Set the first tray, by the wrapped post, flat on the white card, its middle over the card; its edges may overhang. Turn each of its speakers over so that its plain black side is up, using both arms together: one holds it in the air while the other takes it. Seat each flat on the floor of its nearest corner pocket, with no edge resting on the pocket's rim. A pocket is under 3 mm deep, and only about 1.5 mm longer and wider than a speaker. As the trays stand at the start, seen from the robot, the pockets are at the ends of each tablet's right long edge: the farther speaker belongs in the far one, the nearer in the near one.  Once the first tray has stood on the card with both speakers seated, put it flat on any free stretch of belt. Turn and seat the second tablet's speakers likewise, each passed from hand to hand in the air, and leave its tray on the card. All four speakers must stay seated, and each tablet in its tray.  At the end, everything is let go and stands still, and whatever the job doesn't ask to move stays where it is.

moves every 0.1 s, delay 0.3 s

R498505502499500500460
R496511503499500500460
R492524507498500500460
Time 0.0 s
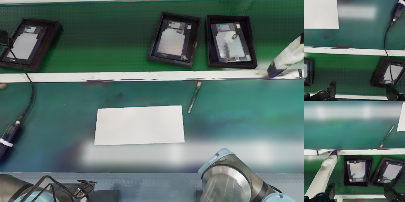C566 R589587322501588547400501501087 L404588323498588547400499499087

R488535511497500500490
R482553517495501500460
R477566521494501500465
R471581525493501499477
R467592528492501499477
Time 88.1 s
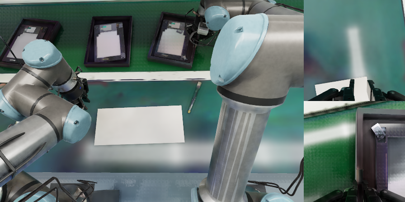C566 R545689408493600502403493523011 L430670318499600500517500598026

R500488504
R500481505
R500475500
R500470494500499500490
R499473470501497500490
R498478447501495500490
R489486424500495500490
R481490409501495500490
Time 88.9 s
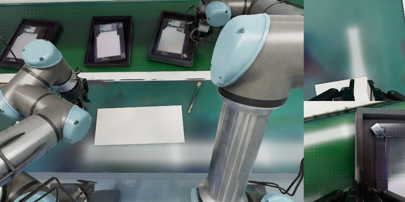C566 R545685407493600501403493523012 L430670318499600500517500598026

R471494400500496500490
R462496396501496500490
R456497395501497500490
R453498395
R450498396
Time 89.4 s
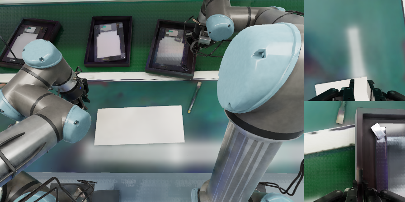C566 R541681385493600501402493518012 L430670318499600500517500598026

R449498396500498500490
R448498396
R448498397
R450499402
R453499408501499500490
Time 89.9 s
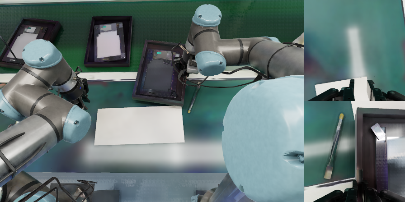C566 R527680354493600501402493516012 L430670318499600500517500598026

R459501418
R463502427
R469506440
R474509449
R481514463
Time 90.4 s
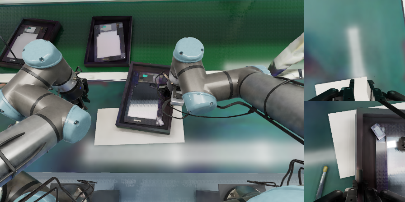C566 R513681325493600500401493515012 L430670318499600500517500598026

R486517473500499500490
R492517484
R495516491
R498513495
R499510498
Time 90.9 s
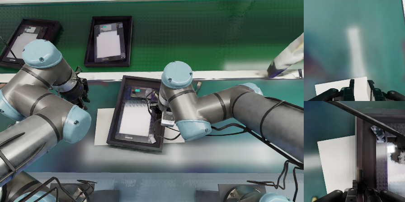C566 R506683311493600501401493514012 L430670318499600500517500598026

R499506499
R500503499
hold
hold
hold
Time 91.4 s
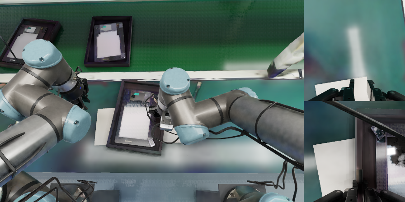C566 R505687309493600501401493514011 L430670318499600500517500598026

R500500500500500500514 L505500497500502500500
R500500500500500500512 L510500494500504500500
R500500500500500500512 L522501487500509500500
R500500500500500500512 L532502481500513500500
R500492500 L548503472500520500500
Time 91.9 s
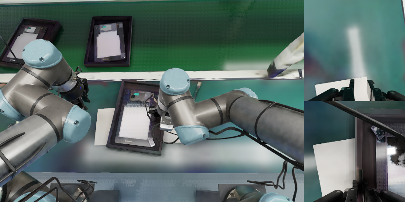C566 R505688309493600501401493514011 L430670318499600500517500598026

R500484500 L560504465500525500500
R506468502500504500500 L574505457500531500500
R513453506500508500500 L583505452500535500500
R538452514500524499500 L590505448500538500500
R561454522499538498500 L593505446500539500500
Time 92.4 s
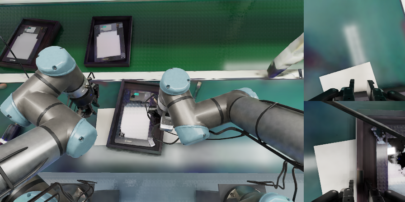C566 R505687308493600500401493514023 L441670312499600500533500595026

R581460528499550497500 L595506444500540500500
R593466532498558497500 L596506443500540500500
R600469534498562496500 L587510448499537500500
R604471534498564496500 L579511454500533500500
R594475530498557497500 L559516465500525500500
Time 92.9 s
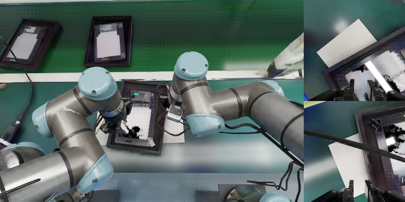C566 R517674313495600501408495540023 L468672298500600500566500575026

R584478527498550497500 L543520475500518500500
R563483520499538498500 L527520484500511500500
R546487515499528498500 L516517491500506500500
R529491510500518499500 L508513495500503500500
R517494506500510499500 L503509497
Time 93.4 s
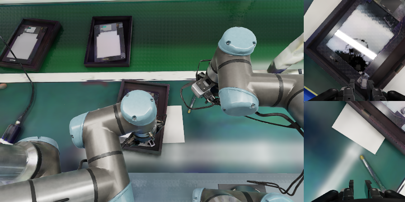C566 R545666323499600500448499585023 L490676286500600500586500551026

R510496504500505500500 L501505499
R505497502 L500503499
R503498502
R502498502
R501498502
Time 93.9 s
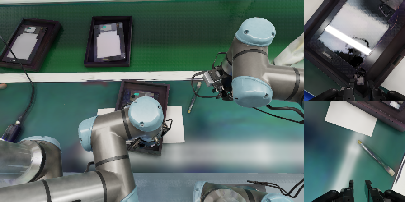C566 R554664325500600500465500594023 L493679284500600500588500548026

R501499501
hold
hold
hold
hold
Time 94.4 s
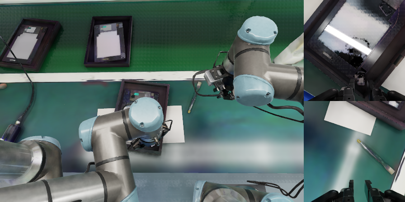C566 R555664326500600500465500594023 L493680284500600500588500548026

L501505501
L501510503
L501516503
L501520504500501500500
L501520503
L500519502
L500514501
L500511501
L500507501
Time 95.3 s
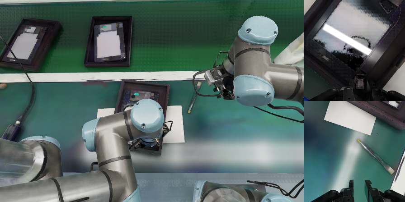C566 R555664326500600500465500594023 L493683284500600500588500547026

L500504501
L500502501
hold
hold
hold
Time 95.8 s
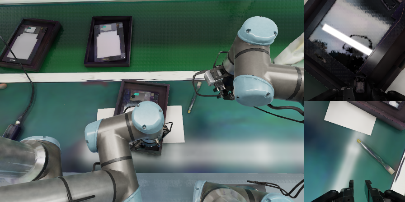C566 R555664326500600500465500594023 L493687285500600500588500547026

R500499500500500500516 L499500500500500500473
R499499500501501500516 L499500500500500500473
R499499500501501500516 L499500500500500500473
R499499500501501500516
L500499500500500500485
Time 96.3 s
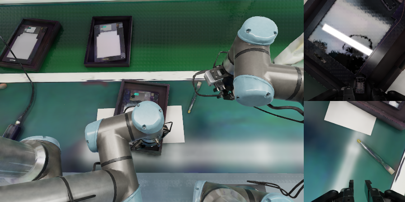C566 R555664326500600500465500594023 L493687285500600500588500547026

R499500500 L501499500500500499485
L501496500500500499485
R499500500 L501492500
L499489502499500500490
R499500500501501500500 L496486505
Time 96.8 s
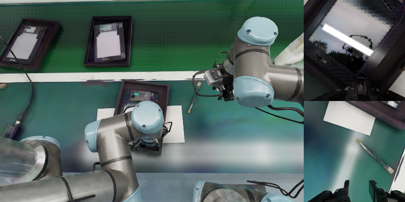C566 R555663326500600501466499594039 L493687285500600500588500547015

R496499500502502501500 L492479512496498504490
R493498500504504501500 L487472518494497506490
R483495499509509503500 L479464528485493513490
R474492498514514506500 L472456536477489518490
R459488497521522511500 L466453542467483523490
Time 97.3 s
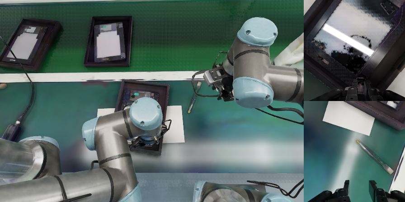C566 R554663326499600501467498594039 L492684286499600499588501547015

R447484496526528517500 L463451546458479527490
R433480496530532525500 L463453546452473526490
R422476495532534532500 L464455545448469524490
R414475495530533540500 L466459543447465520490
R410473495529530545500 L469462542447461517490
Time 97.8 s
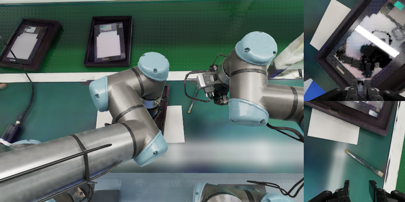C566 R545661325493598519484480597039 L483672297482594473578531554015

R412474496524525548500 L472466541448458513490
R415475496520519548500 L474468540449456511490
R420477496514513547500 L476471540451453508490
R424479496511509545500 L477473540453452507490
R426481497507505543500 L478475540455450506490
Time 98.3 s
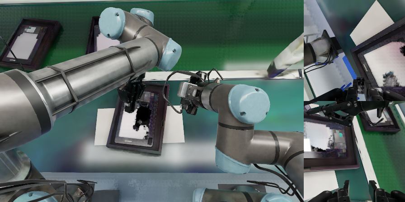C566 R520654325468579553530455584039 L473660309485561422549573548015

R426483498505502542500 L479476540456448505490
R421484501502498543500 L479478540458447505490
R416485504500495544500 L479479540459446505490
R416487509499492541500 L481482537464450505490
R417491512497491537500 L483485534468455505490
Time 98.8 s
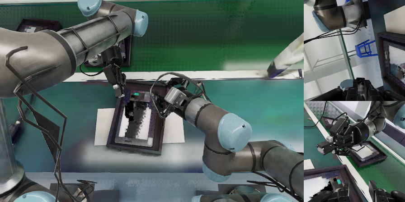C566 R499648324446553565556465575039 L466652318523521405526593527015

R428496513497491529500 L486490527475463504490
R437499515497492522500 L489493522480471503490
R451502514498494514500 L492496516486479503490
R462503514499496509500 L495498511490486502490
R474503512499498505500 L497499507494491501490
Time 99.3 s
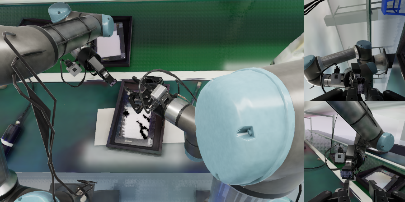C566 R474643326425526561561491579039 L461646329568489427515599500015

R482503510 L498500504496495501490
R490502507 L499501502498497500490
R494502505
R497502503
R499501502
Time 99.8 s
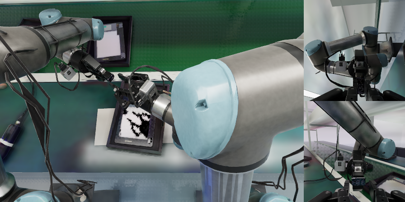C566 R462644330419518556557500582039 L459644333580483442514599491015

R499501502
R500501502
hold
hold
hold
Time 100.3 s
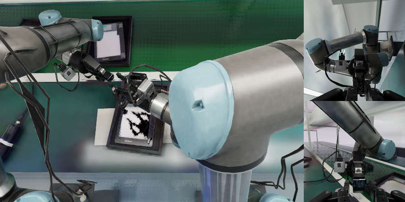C566 R460644331419518556557500582039 L458645333581482444515598490015

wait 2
R498501501
R496501503501499499500
R495502504
R493502504
R494501503
R495501502
R496501501
R497500501
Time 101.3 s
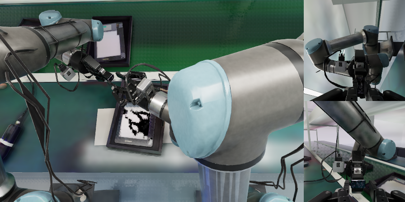C566 R459644332419518556557499582039 L458645333581482444514598490015

R498500500
hold
hold
hold
hold
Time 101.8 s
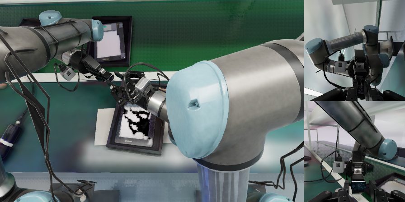C566 R458645332419518556556499583039 L458645333581482444514598490015

hold
R500500500500500500460
R500500500500500500460
R500500500500500500460
hold
R500500500499500500472
R500500500499500500472
R500500500499500500472
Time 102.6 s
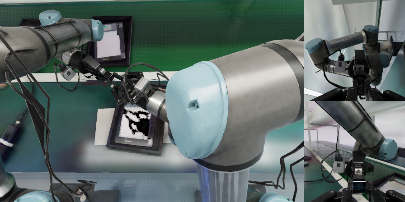C566 R458645332419518556556499583027 L458645333581483444515598490015

hold
hold
hold
L500500500500500500514
L500500500500500500511
L500500500500500500511
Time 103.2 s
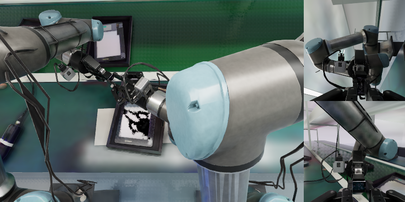C566 R458645332419518556556499583027 L458645333581483444515598490015

L500500500500500500511
R502499498 L498500501500500500505
R504498497 L496501503
R508498493500500499490 L491503504501502500500
R512498491500500498490 L487505505503504500500
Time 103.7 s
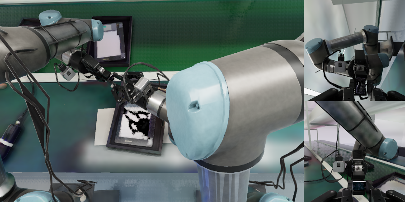C566 R458645332419518555556500583027 L458645333581483444515598490026

R518501482497501493490 L481510503509510500500
R524504475494502489490 L477514501514516499500
R529510466489502482490 L473519496523524500500
R533514459486502476490 L470523492531531501500
R534519455484500471490 L468527487539537504500
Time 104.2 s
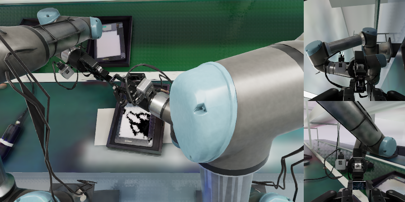C566 R460645330419521555556499583027 L456645334579484440514599493026

R534523452483499468490 L467529485546541507500
R533526450482496465490 L467530483551541511500
R533528449482494463490 L468531483554539513500
R534531447481490460490 L469531483557535516500
R535534445480487457490 L471531484560531517500
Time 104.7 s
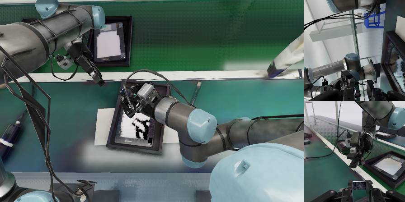C566 R469648321427544553557497582027 L448651331559505419515597517026

R536538442479482453490 L472530484562525517500
R538542439477477450473 L473529484564520517500
R537547441477474450481 L475527485566514515500
R536550443477472452488 L476526484567509513500
R500500500500500500495 L500500500500500500500
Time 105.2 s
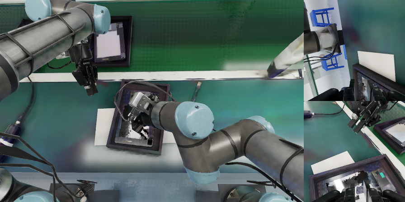C566 R480659304452582533546491589016 L438661324518565426516572567026

R500500500500500500500 L500500500500500500500
R493490511504505509500 L504495503486498498500
R495490509504505508500 L505495504485498497500
R497493505503503505500 L503497503490499498500
R499496503501502502500 L501499502495499499500
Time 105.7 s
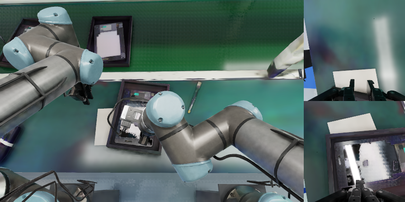C566 R486668294477596514527493596000 L434666320504592461518538591026

R500498501
hold
hold
hold
hold
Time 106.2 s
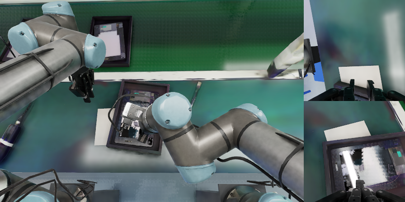C566 R485666295473595517531492595000 L435664321506588452518546587026

hold
hold
R498502503499499498538 L499501499503500500500
R496504506498498496538 L498502498505500501500
R491510513495497491538 L496504496512501501500
R487515518493495487538 L495506495517501502500
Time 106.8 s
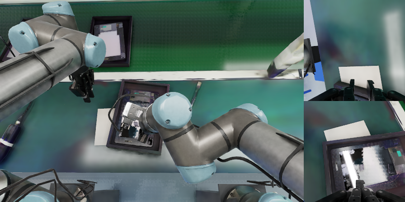C566 R485666295473595517532492595000 L435665321506587452518547587026

R481522526489493481524 L492509494526501503500
R477528532486492476509 L490511492533501504500
R480534528488493478500 L489511492535501504500
R484538523490494482500 L489511492534500504500
R489535515494496489500 L491508494527500503500
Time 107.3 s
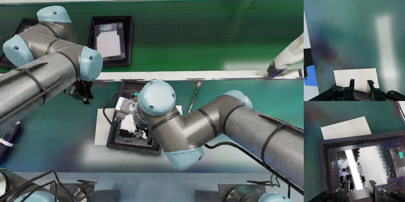C566 R483669298480597512529494596038 L433666320505592461518538591026

R494532508496497493500 L494506495521500502500
R497524504498498497500 L496504497513500501500
R498517502 L498502498508500501500
R499511504 L499501499504500500500
R500507506
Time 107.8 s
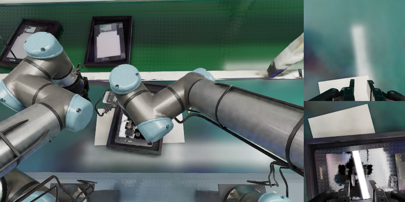C566 R478678306499600501522499598038 L430669318500600493517507598026

R502505508
R502503510
R502503511
R502503511
R502503509
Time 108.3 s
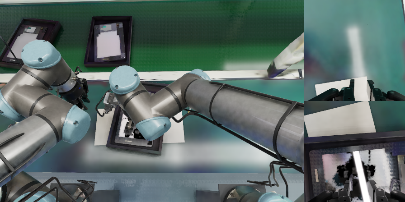C566 R478682307500600500521500598038 L430670318500600500517500599026

R501502507
R500500502
R499499497
R498499492
R497500489
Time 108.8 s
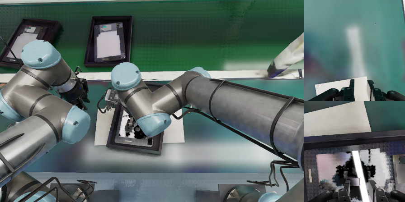C566 R478683310500600500521500598038 L430670318500600500517500599026

R497501489
R498502491
R499502494
R499501497
R500501498
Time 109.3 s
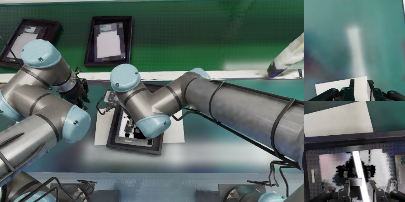C566 R478683308500600500521500598038 L430670318500600500517500599026

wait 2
R499505498
R499509498500498500500
R499512499
R499514499
R499512499
R500510499
